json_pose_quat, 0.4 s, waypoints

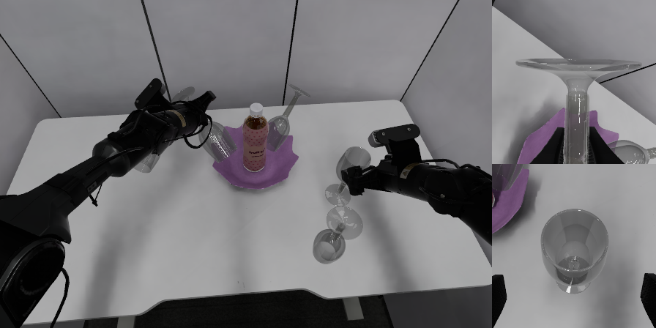R 350 -273 190, 65 10 -75, 16 -99 1, 99. L 526 86 196, 75 -28 -61, 24 -74 63, 13. Camera 28 8 702, 57 -4 -82, -7 -100 0
{"right": {"position": [0.350, -0.273, 0.190], "rotation": [0.023, -0.932, -0.076, -0.353], "gripper": 0.099}, "left": {"position": [0.526, 0.086, 0.196], "rotation": [0.263, 0.861, 0.249, 0.357], "gripper": 0.013}}

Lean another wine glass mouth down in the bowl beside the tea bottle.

{"right": {"position": [0.350, -0.273, 0.183], "rotation": [0.029, -0.938, -0.073, -0.337]}, "left": {"position": [0.617, 0.055, 0.212], "rotation": [0.326, 0.782, 0.027, 0.531], "gripper": 0.000}}
